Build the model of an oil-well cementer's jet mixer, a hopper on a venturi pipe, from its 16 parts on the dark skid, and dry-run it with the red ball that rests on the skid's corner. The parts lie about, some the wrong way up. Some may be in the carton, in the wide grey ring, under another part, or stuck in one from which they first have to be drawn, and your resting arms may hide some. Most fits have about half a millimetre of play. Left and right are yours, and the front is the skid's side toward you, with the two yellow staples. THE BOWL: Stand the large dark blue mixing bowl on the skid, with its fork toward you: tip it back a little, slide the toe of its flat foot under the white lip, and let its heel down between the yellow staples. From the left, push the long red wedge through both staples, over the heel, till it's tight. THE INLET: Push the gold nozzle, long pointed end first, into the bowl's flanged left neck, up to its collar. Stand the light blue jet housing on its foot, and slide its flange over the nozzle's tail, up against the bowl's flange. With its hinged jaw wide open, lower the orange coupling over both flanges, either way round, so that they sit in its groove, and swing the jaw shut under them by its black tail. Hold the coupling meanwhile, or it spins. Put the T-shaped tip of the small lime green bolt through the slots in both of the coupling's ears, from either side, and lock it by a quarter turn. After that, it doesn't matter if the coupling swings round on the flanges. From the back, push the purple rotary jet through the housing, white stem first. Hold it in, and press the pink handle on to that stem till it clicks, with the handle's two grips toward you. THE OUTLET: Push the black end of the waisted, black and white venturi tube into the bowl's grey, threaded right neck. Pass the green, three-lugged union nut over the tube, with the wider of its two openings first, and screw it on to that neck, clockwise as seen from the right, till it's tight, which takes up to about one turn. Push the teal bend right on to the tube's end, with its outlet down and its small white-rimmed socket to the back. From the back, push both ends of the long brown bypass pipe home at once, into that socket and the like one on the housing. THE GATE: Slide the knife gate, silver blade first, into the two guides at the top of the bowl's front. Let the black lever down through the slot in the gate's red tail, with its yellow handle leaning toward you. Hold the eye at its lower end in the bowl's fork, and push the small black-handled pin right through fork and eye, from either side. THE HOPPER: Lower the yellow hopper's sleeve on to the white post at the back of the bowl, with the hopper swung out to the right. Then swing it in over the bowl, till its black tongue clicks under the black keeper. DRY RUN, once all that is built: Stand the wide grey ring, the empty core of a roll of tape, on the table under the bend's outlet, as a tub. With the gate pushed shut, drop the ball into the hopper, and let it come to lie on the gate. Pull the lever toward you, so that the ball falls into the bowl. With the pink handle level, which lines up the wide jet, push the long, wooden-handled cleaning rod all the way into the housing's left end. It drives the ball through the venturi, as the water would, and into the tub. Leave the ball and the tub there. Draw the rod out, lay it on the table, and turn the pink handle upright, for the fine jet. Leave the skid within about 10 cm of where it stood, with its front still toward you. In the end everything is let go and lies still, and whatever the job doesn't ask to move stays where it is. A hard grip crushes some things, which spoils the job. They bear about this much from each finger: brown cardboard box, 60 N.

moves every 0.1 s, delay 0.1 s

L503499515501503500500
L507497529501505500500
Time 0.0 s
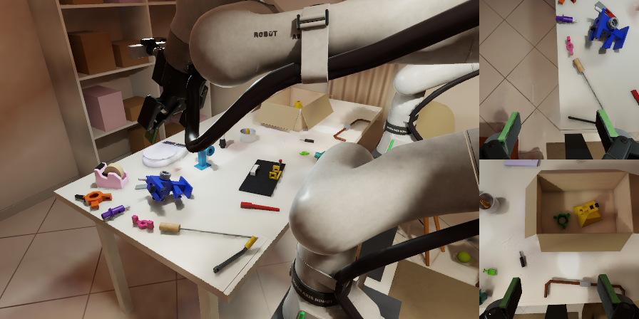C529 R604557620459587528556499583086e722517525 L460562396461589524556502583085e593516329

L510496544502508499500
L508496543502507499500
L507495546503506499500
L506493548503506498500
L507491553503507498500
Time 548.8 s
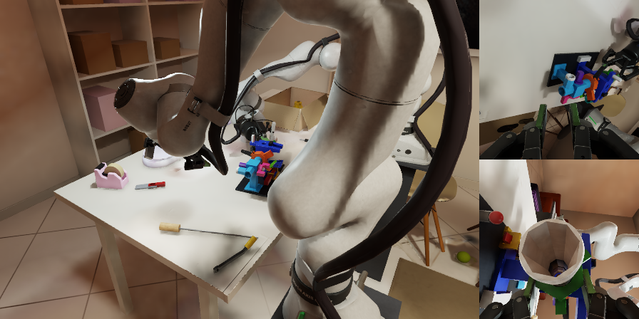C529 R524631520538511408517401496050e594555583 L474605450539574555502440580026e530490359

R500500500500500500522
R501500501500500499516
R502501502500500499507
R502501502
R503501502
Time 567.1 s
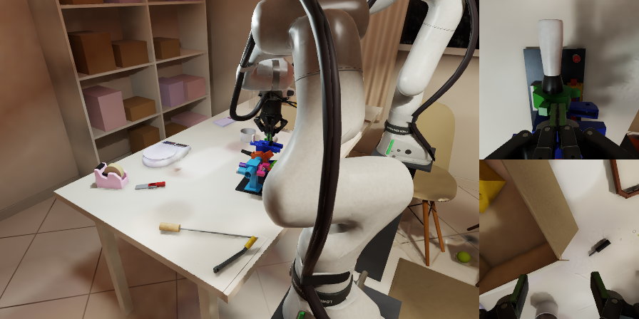C529 R578606622500600500551500414072e668489564 L527623521500600500594500465000e532509412

L497501507496502490500
L497502508497502489500
L499502508497502489500
L498502508497502489500
L496503508497502489500
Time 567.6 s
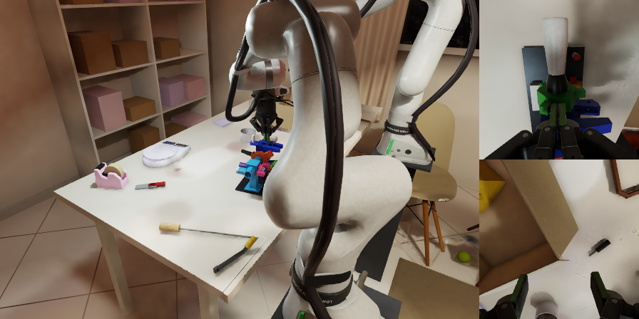C529 R578606622500600500551500414072e668489564 L524624521508600497593491465000e529511414

L495504508497502490500
L493506509498501490500
L491508509498501489500
L490508510498501490500
L490509510499501492500
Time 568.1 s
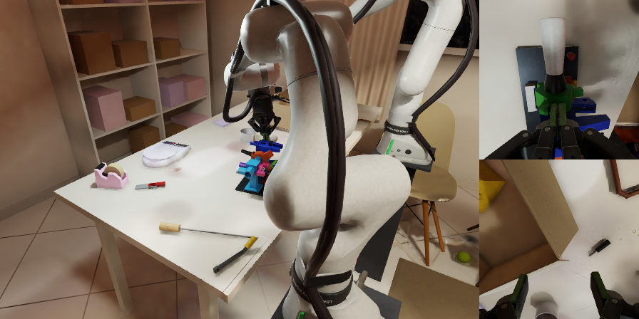C529 R578606622500600500551500414072e668489564 L524623521516598493592482466000e527513415

L490509510500502495500
L490509510501502496500
L500500500500500500500
hold
hold
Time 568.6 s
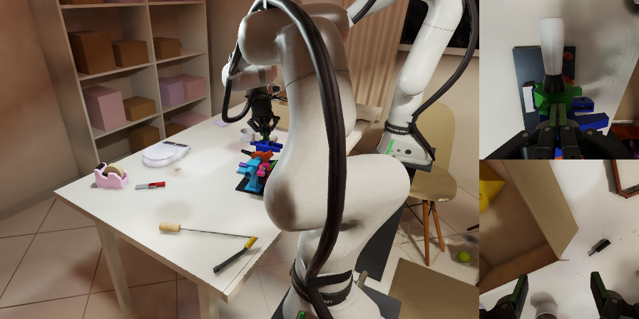C529 R578606622500600500551500414072e668489564 L524623521519598492592479466000e526514416

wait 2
L503499503503500504500
L507498507505500507500
L505477506505500507500
L502455503504500506500
L499457499502500504500
L497467496
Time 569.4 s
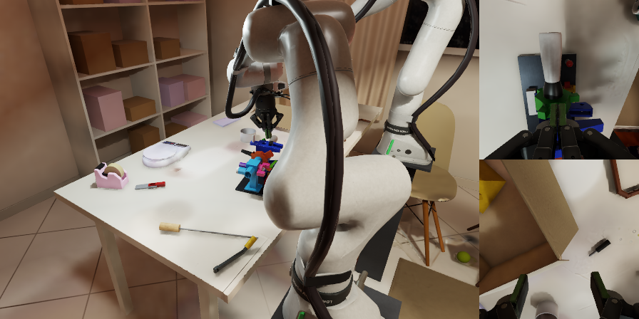C529 R578606622500600500551500414072e668489564 L526621524514599496592485465000e528513415

L498483493
L500495493
L501500494
L502500494
L501499496
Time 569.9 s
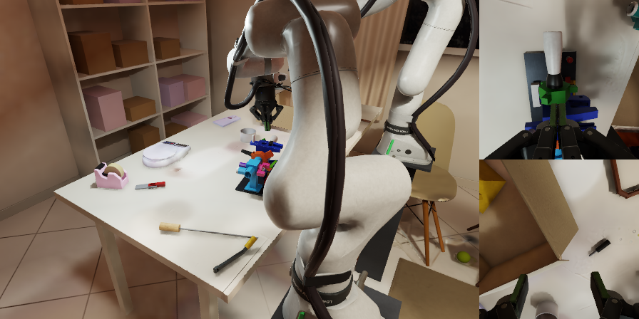C529 R578606622500600500551500414072e668489564 L525613524512599498593488465000e529510412

L501498497
L500498499
L500498499
L500498500
L500498500
hold
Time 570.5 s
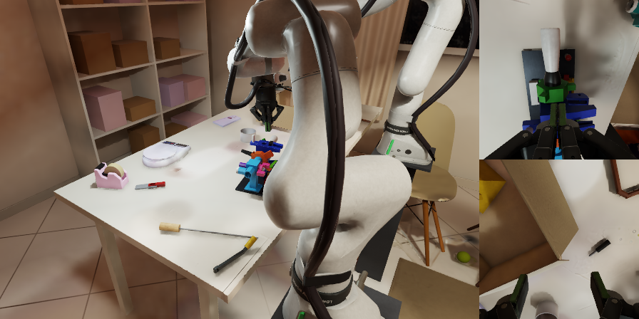C529 R578606622500600500551500414072e668489564 L526613523512599496593488465000e529510412

hold
hold
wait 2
R500502495500495500494 L491500488504502499500
R500504489500489500494 L481500477507503498500
R500505485500484500495 L474500467510505498500
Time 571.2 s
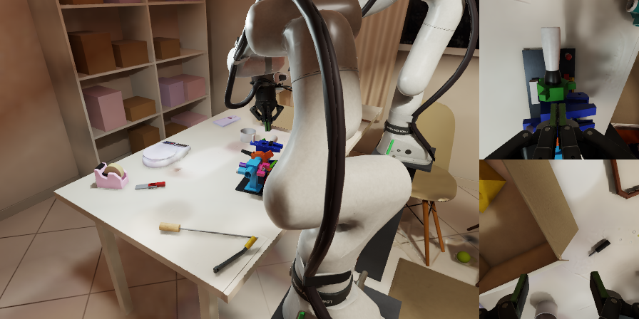C529 R577606622500600500553500415068e668489564 L525612522511599497593488465000e529509411

R501507481500482500500 L470499460513506497500
R502507479500481501500 L472498456514507496500
R502507478500481501500 L474498454514507495500
R502507478500480502500 L475498454514507496500
R501507479500480502500 L475498455515507497500
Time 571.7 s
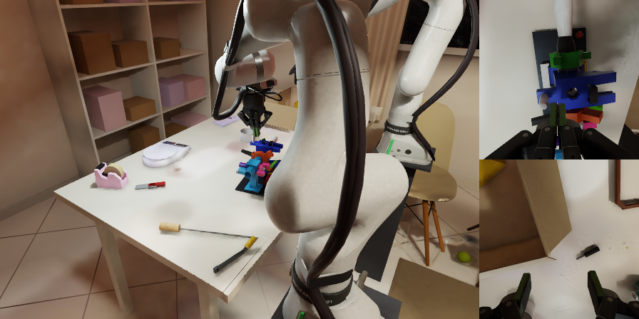C529 R578608616502600499569498428066e669489563 L513613510513599508590491458000e528500398

R500507480500480502500 L475498456515506497500
R499508480501480502500 L474498457515506498500
R498508480501480503500 L473498457515506499500
R498508480501480503500 L472498458515506499500
R499508480501480503500 L472499459515506500500
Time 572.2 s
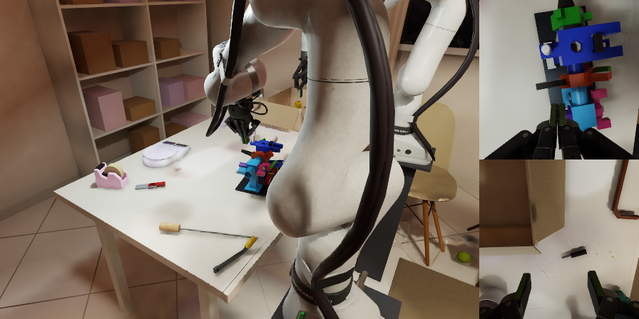C529 R579610611503600499583497445066e671489562 L504613497518596520587494451000e530494386

R499508480501480503500 L471500459515506500500
R499508480501480503500 L470500460515506501500
R499508480501480503500 L470504461515505501500
R499508480501480503500 L470508461515505502500
R499508481501480503500 L470511463515505502500
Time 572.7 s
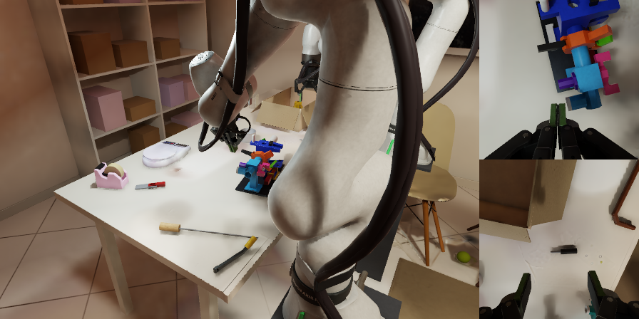C529 R579612603503600499595497469066e672489562 L492613481522591535583501445000e532491376

R499508481501480503500 L470514463514505503500
R499508481501480503500 L469516464514505503500
R499508481501480503500 L469517465514504503500
R500509478501477503500 L478512476511503503500
R500509476501475503500 L487507487507502502500
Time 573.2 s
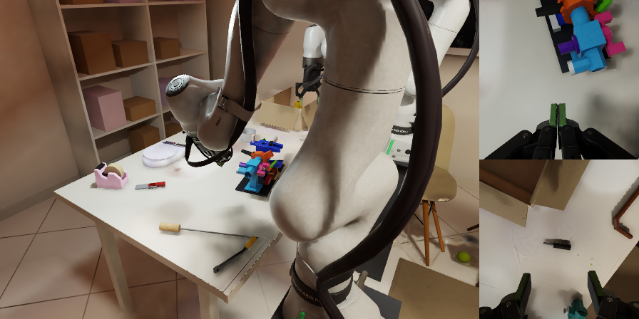C529 R579614597503600499600497492066e673489561 L482619467524585547580510441000e531491372

R500510473501473503500 L495502497504501501500
R500510472501471503500 L497500502503501501500
R500510472501471503500 L497499502503500501500
R500510473501471503500 L497499502503500501500
R500510473501471503500 L497500501
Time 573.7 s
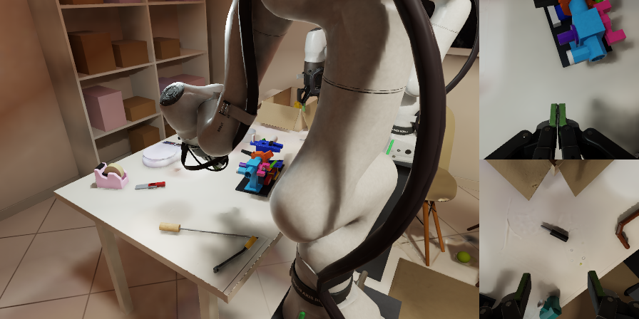C529 R579617588503600499597497526066e674489561 L480620465524583550579513441000e530491371

R500510474501470503500 L497500500
R500510474501470503500 L498501500
R500510474501470503500
R500510473501470503500
R500511473500470503500
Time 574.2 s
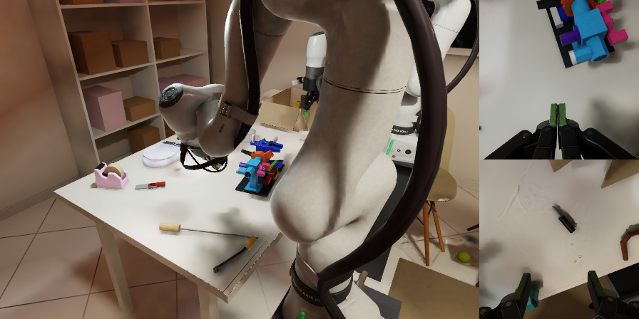C529 R580620580503600500583497555066e675489561 L480620465523583551579515441000e530491371

R500511473500471503500
R500511474500471503500
R500511473500471503500
R500511473500471502500
R500511473500470502500
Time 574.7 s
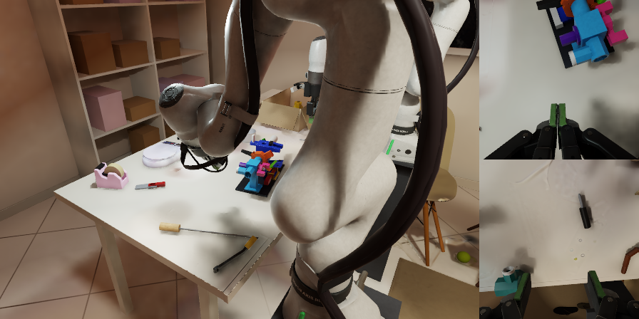C529 R581623569503600500556498583066e675489561 L480620465523583551579515441000e530491371

R499512473500470502500
R498513473500470502500
R498514473500471502500
R498515472500471502500
R498515472500471502500
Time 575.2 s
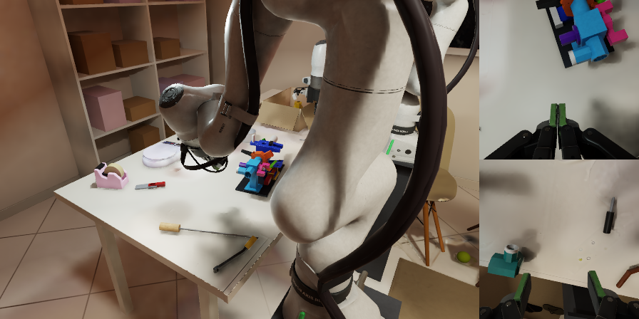C529 R581625561503600501526499597066e674489561 L480620465523583551579515441000e530491372

R498515472500471502500
R498515473500470502500
R498515473500470502500
R498515473500470502500
R498515472500471502500
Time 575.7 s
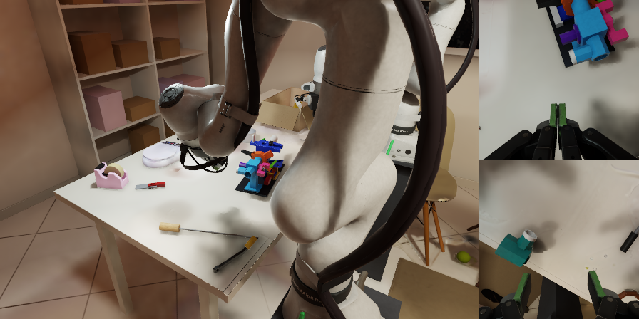C529 R582628551503600501486499599066e671489561 L479620465523583551579515441000e530491372

R498515472499471502500
R498515472499471502500
R498515472499471501500
R498515471499471501500
R497515471499471501500
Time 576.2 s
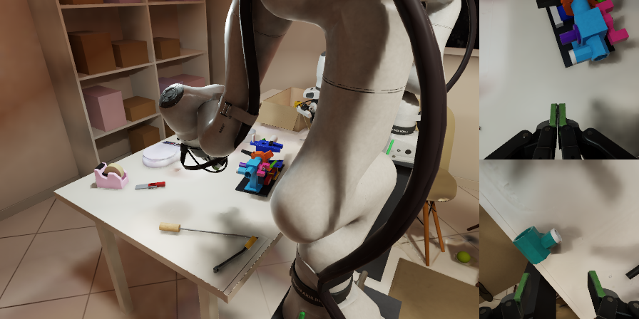C529 R583632542503600502452500588066e667489560 L480620465523583551579515441000e530491372

R496514472499472502500
R495512474499475502500
R494511477499479502500
R494509483499486501500
R493508485499488501500
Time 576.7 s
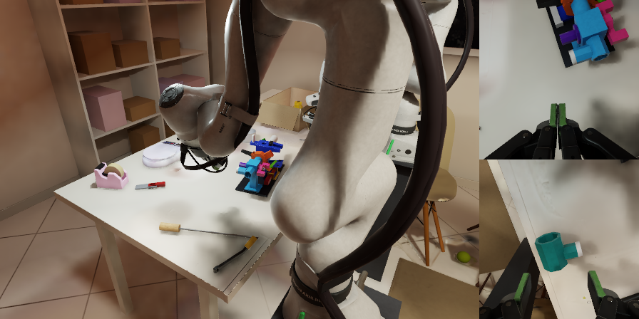C529 R584634534503600503429500571066e664489558 L480620465523583551579515441000e530491372

R493508486499489502500
R494508485499489502500
R495508484499488502500
R495508484499488502500
R494507486499490502500
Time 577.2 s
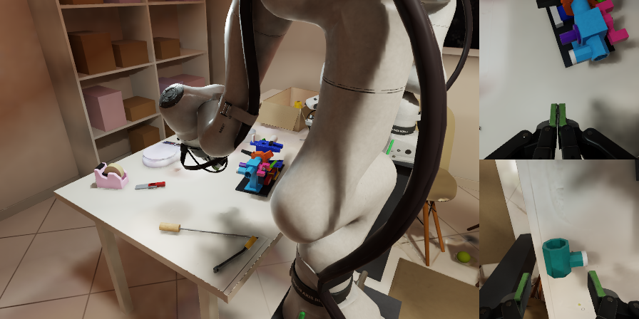C529 R584636531503600503419501559066e662490557 L480620465523583551579515441000e530491372

R494507489499494502500
R494506492499496502500
R494505493499497502500
R494505493
R494505493
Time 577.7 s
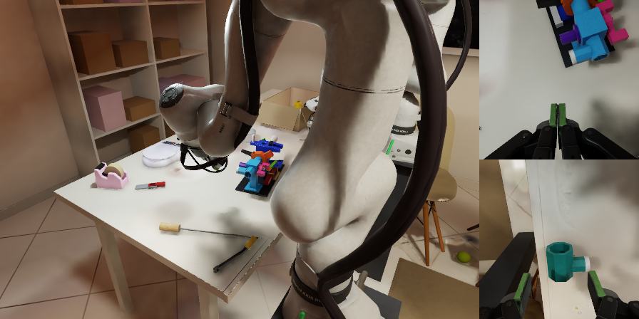C529 R584636529503600503416501554066e661490556 L480620465523583551579515441000e530491372

R496505495
R497504497
R498502499
hold
hold
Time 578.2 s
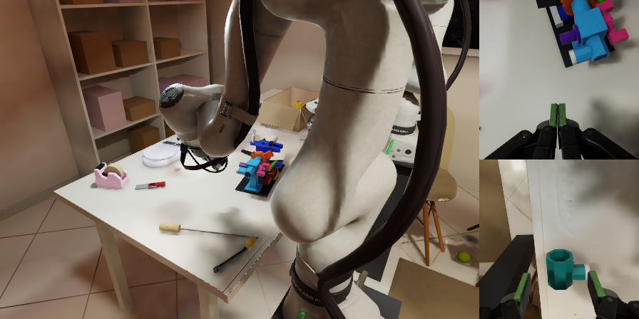C529 R582638527501600502415500553066e659490555 L480620465523583551579515441000e530491372

R500498501
R501499502
R501499502
hold
hold
hold
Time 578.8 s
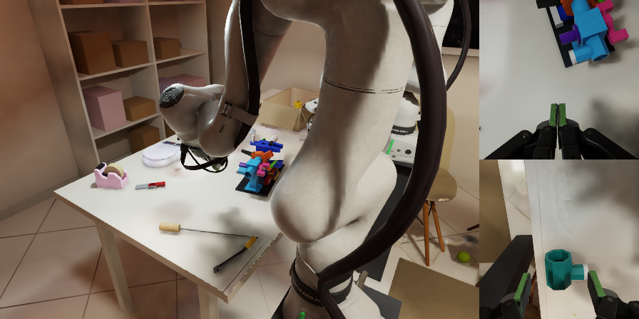C529 R582638528501600502415500553066e658490555 L480620465523583551579515441000e530491372

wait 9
R500510498
R498521496499501501500
R498531496
R498539496
R498539497
